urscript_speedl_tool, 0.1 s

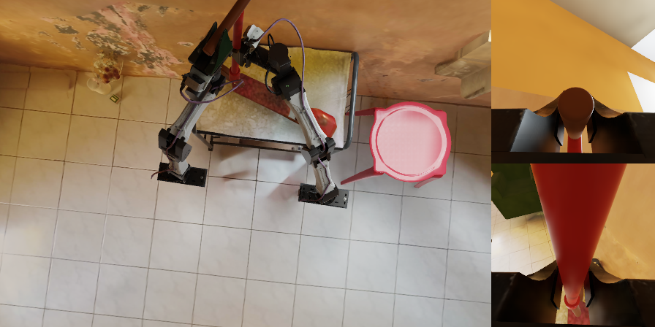R -70 1137 461, -88 3 47, 47 9 88, 25. L -83 859 388, 10 -99 8, 83 3 -56, 25. Camera 1546, -2 100 6, 100 2 0

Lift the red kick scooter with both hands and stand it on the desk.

speedl(in_tool([-0.002, -0.036, -0.002, 0.02, 0.02, -0.10]), a=5) # right
rq_move(255) # right
speedl(in_tool([0.054, -0.005, -0.007, 0.00, 0.09, 0.01]), a=5) # left
rq_move(255) # left
